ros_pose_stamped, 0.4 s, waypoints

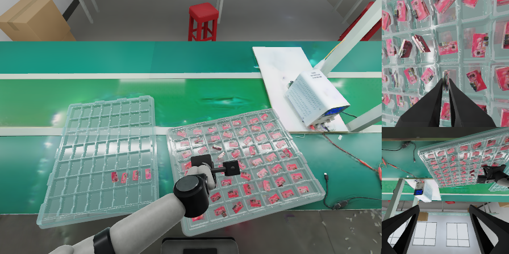R 280 -248 354, 58 -2 -81, 1 100 -2, 89. L 471 0 47, 27 -27 -92, -96 -13 -25, 10. Camera 333 64 615, 49 -1 -87, 0 -100 1
right_pose: {position: {x: 0.2798, y: -0.2481, z: 0.3543}, orientation: {x: 0.000, y: 0.952, z: -0.013, w: 0.305}}
right_gripper: {position: 0.0889}
left_pose: {position: {x: 0.4713, y: 0.0001, z: 0.0469}, orientation: {x: 0.727, y: -0.659, z: 0.194, w: 0.007}}
left_gripper: {position: 0.0105}

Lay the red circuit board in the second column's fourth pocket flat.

left_pose: {position: {x: 0.4694, y: 0.0003, z: 0.0505}, orientation: {x: 0.759, y: -0.633, z: 0.114, w: 0.099}}
left_gripper: {position: 0.0064}
